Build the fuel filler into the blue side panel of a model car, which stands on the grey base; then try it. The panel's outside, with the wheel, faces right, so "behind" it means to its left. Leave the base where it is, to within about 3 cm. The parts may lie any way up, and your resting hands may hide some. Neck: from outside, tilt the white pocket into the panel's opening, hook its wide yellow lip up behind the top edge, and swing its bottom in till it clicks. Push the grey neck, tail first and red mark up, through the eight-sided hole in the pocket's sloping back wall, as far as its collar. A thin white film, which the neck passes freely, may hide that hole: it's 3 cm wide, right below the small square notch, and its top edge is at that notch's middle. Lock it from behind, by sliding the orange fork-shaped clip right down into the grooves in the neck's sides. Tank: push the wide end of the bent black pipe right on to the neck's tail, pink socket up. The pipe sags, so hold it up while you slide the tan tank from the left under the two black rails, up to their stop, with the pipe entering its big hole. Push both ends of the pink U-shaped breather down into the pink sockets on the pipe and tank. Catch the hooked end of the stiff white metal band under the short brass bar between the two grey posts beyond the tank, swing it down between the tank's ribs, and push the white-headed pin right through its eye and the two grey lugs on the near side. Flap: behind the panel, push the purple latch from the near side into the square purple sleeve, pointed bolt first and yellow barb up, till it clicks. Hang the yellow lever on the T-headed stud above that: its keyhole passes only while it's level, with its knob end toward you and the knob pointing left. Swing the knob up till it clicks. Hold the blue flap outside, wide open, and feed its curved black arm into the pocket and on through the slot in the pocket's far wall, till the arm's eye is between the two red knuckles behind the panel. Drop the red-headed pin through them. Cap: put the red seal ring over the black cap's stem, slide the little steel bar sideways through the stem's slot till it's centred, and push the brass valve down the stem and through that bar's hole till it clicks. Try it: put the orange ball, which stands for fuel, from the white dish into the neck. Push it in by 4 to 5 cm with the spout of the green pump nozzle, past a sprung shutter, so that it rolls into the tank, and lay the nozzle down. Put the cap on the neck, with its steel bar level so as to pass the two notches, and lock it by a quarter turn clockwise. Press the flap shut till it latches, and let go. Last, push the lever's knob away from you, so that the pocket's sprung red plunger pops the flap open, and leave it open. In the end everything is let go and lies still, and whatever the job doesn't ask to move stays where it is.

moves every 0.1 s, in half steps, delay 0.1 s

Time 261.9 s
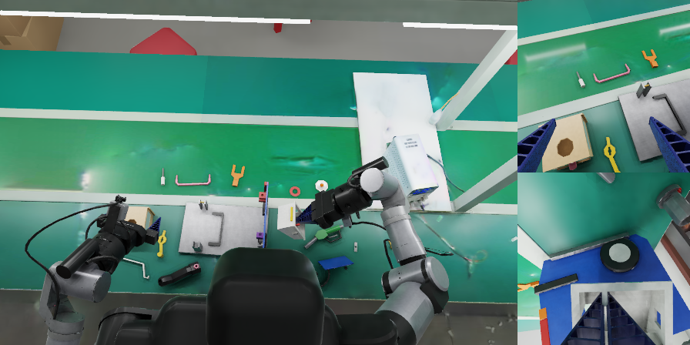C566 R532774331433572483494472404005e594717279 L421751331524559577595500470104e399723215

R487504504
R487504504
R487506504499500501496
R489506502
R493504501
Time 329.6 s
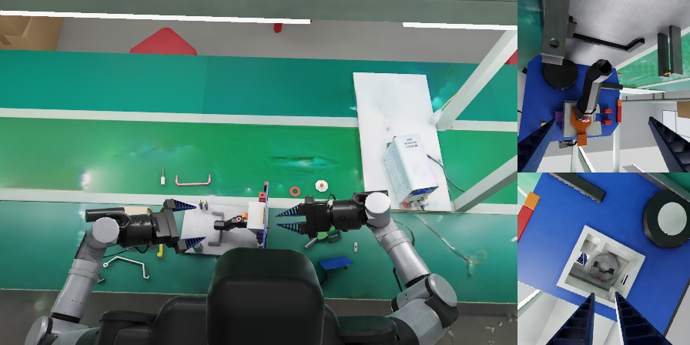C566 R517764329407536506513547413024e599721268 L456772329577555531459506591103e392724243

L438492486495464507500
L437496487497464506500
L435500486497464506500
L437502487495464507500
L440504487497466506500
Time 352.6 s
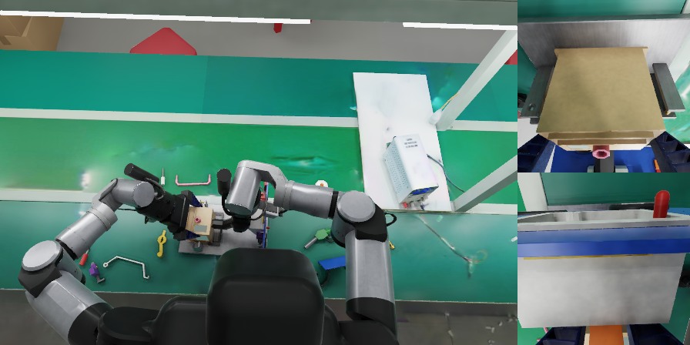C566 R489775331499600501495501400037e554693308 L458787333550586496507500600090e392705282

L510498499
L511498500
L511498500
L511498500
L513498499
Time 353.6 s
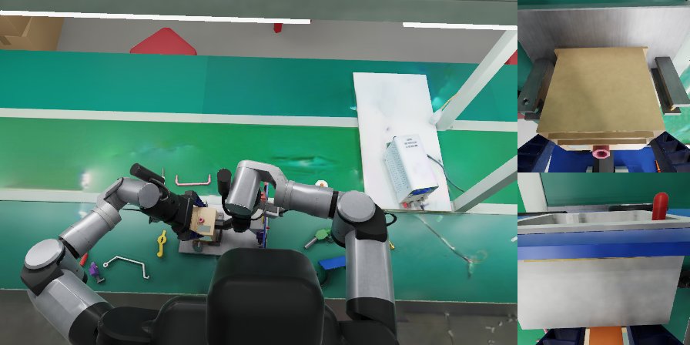C566 R489775331499600501495500400037e554693308 L460787333549587496507500600090e393705282

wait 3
L501498499500500497490
L504498499
L507498499
L510498499
L513498499
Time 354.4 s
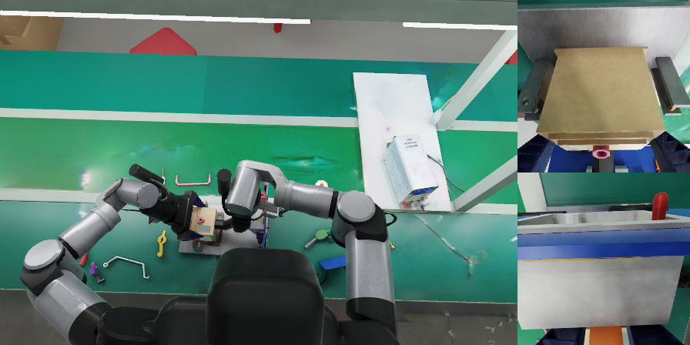C566 R489775331499600500495500400037e554693308 L460787333550587497506500600090e393705282

L516498499
L517498498
L514498498
L510498499
L510498499
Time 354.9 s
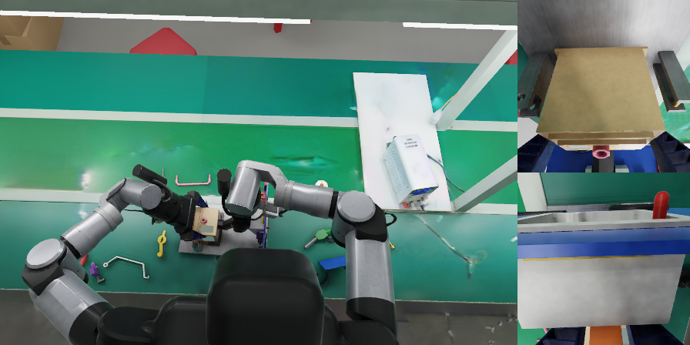C566 R489775331499600501495501400037e554693308 L463787333550586497506500600090e393705283

L510498499
L509498498
L507498499
L507498499
L507498499
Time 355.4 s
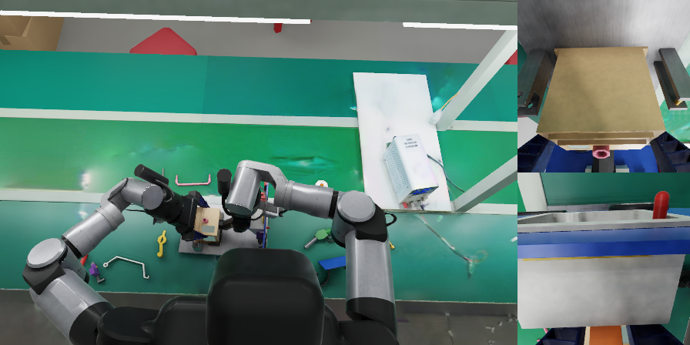C566 R489775331499600501495501400037e554693308 L464787333550587497506500600090e393705283

L507498499
L507498499
L506498497
L504498499
R506498500 L504498499
R510498499499500499490 L504498499
R507500499 L504500499
R500500500 L504500499
L504500499
L504500499
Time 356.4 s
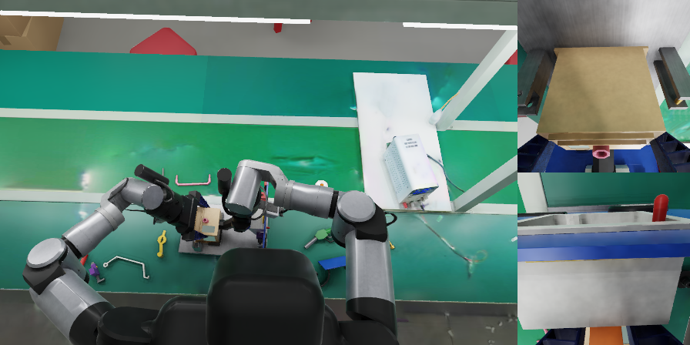C566 R489775331499600500495500400037e554693308 L464787333550586497506500600090e394705283

L504500499
L504500499
R501500499501500501515 L504500499500502497514
R500500500501500501515 L504500499500502497514
R501500499500500500512 L501500499500500500511
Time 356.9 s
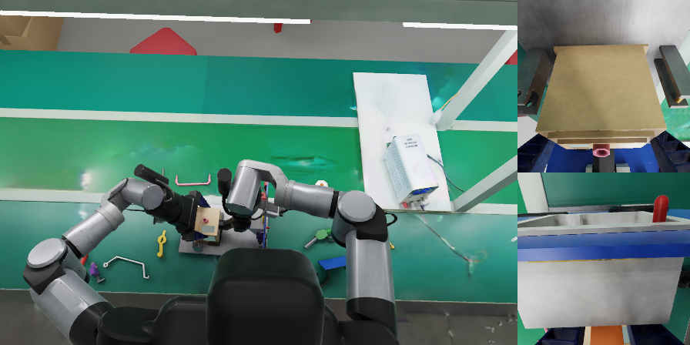C566 R490774331499600501494501400049e555692308 L465786332552585496508500600101e393705283

R499502496 L493502501
L494502500
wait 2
R499474499 L484480501
R500450500 L472458502
R498436504 L469448504
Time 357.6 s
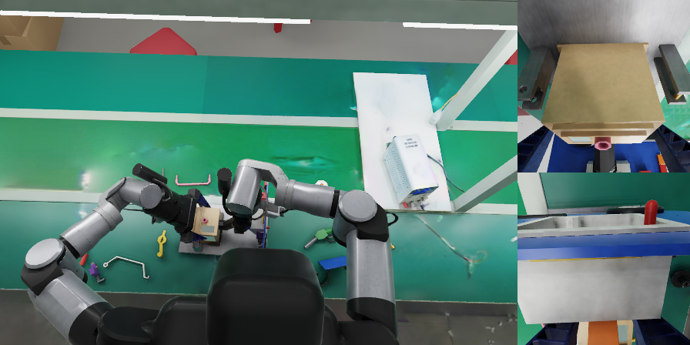C566 R490770330499600500494500400050e555691308 L461782333551586496507500600102e392703283

R499438501 L471448504501500501500
R497462503 L474462516507510507500
R498486504 L478476523512520510500
L479488530516526515500
L479496530516530518500
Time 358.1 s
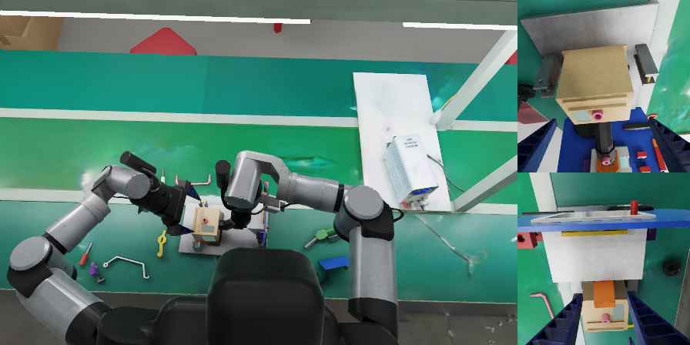C566 R490762331499600501495500400050e556686309 L454775337543590497519494598102e390697284

L483494532516530515460
L482494533516528515460
L480496532518530516460
L480498532518530516469
L480500532516528518481
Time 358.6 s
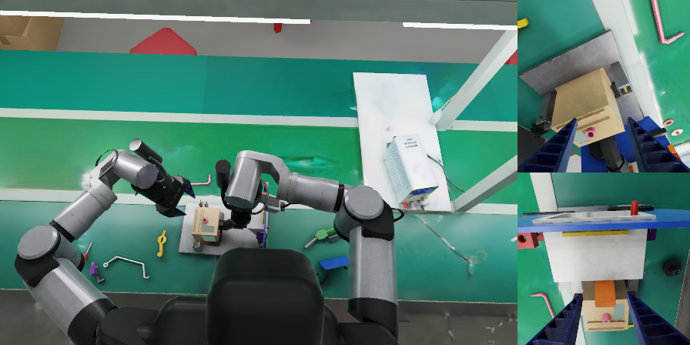C566 R490762331499600501494501400050e556686309 L448774345529596502548484586046e394695289

L480502532516530518493
L482504530516530515500
L482508530516528515500
L482510530518530516500
L483512532518530516500
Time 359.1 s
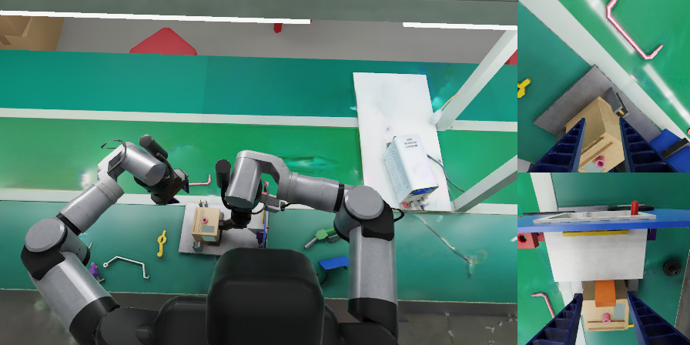C566 R490762331499600501494501400050e556686309 L442776353515598511572481566039e397694292

L483516532516530515500e510514505
L483518532515530516500e510516502
L480522529515528516500
L482524530518528516500
L480526529518528516500
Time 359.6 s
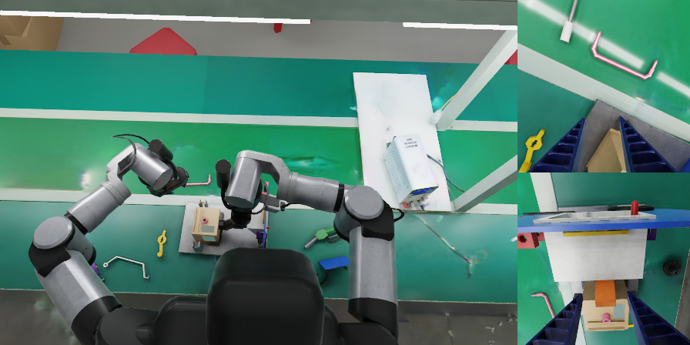C566 R490762331499600501494501400050e556686309 L436781362504597524590486541039e399697293

L483530526516530515500
L485528525514528515500
L486524521511522512500
L489518518508518509500
L494512508505510506500
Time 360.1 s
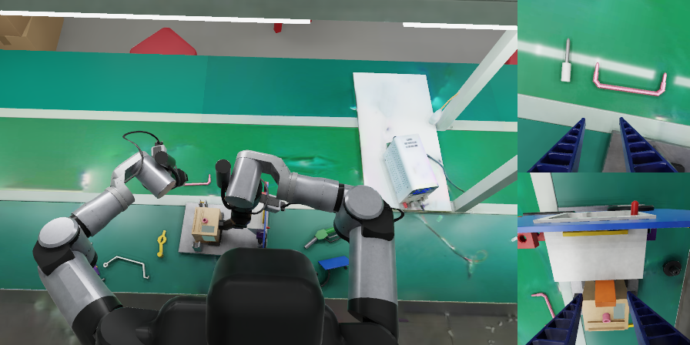C566 R490762331499600501494501400050e556686309 L432787368500594535598494517039e400699293

L495508507506508503500
L497510508506510503500
L493510510505508506500
L495508507504506504500
L498506504503506503500
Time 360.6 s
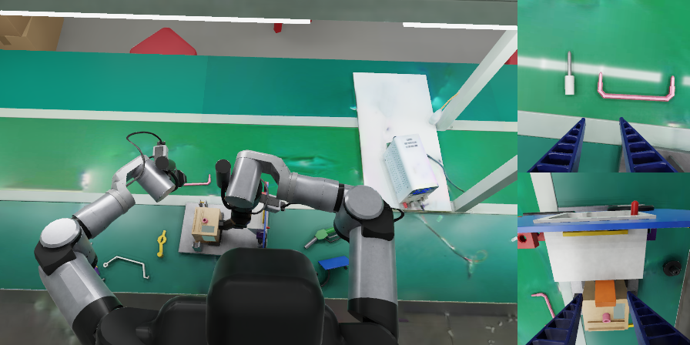C566 R490762331499600501494501400050e556686309 L431789370499592540599497510039e400700293

L495506507503506503500
L495508507504508504500
L497508506504506504500
L501504501
hold
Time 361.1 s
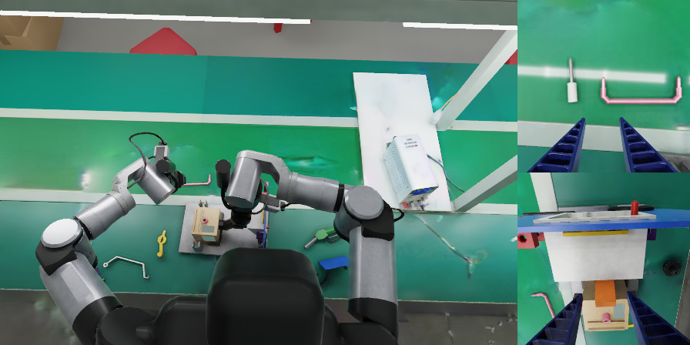C566 R490762331499600501494501400050e556686309 L430790372498591542600500505039e401701293

hold
hold
L501522510500502500483
L500544521500502500483
L498532513499500499491
L495526510
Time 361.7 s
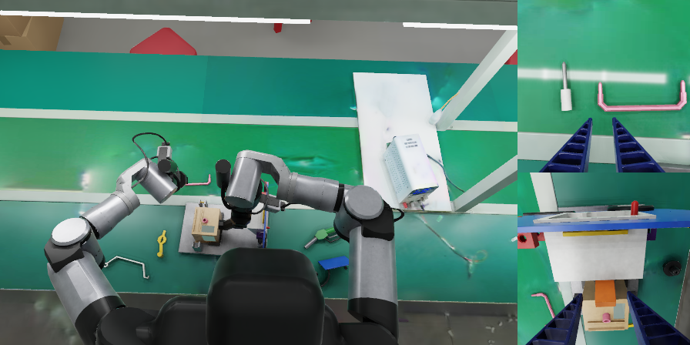C566 R490762331499600501494501400050e556686309 L430796374499591542600500504023e404704294

L497530514
L500532511
L497524511
L498518510
L498514510
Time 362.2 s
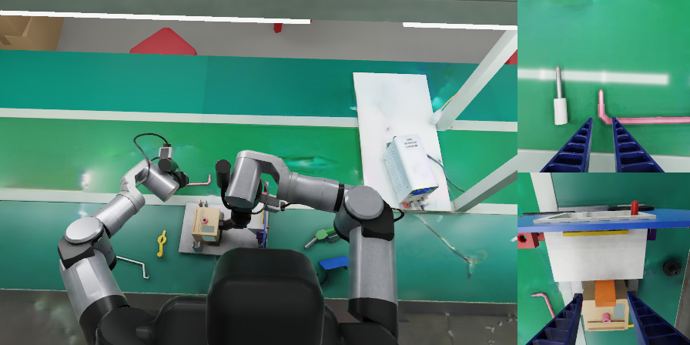C566 R490762331499600501494501400050e556686309 L430803377499591542600499504023e409707295

L498510507
L500508506
L501506504
L501508504
L500508506
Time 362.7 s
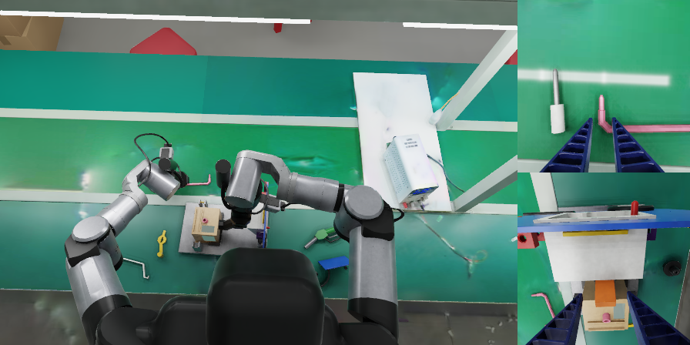C566 R490762331499600501494501400050e556686309 L429805378499591542600499504023e412709296

L501508507
L500504506
L500502503500502500477
L501500501500502500477
L503498500500500500490
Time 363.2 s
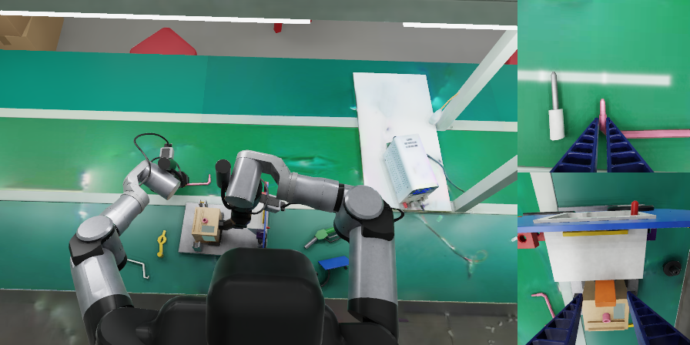C566 R490762331499600501494501400050e556686309 L429807379499591542600500503007e413710297

L503498500500500500494
L501498501500500500494
L501500501500500500494
hold
hold
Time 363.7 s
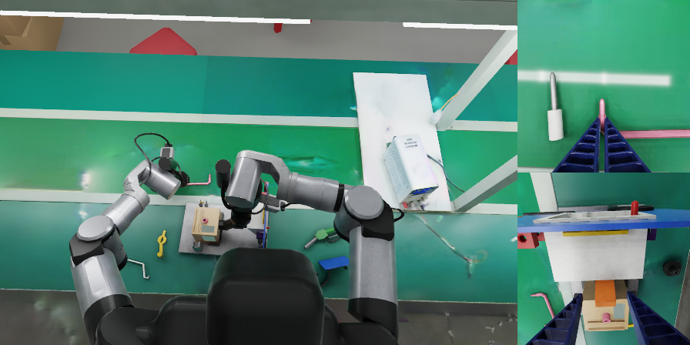C566 R490762331499600501494501400050e557687309 L429807379499591542600500503007e413709297

hold
hold
R487496498497508514486 L501470499
R473490495493516528486 L504442499500498497494
R476490495493518528492 L524432500502492490493
R479490495495516524500 L544440492499486484494
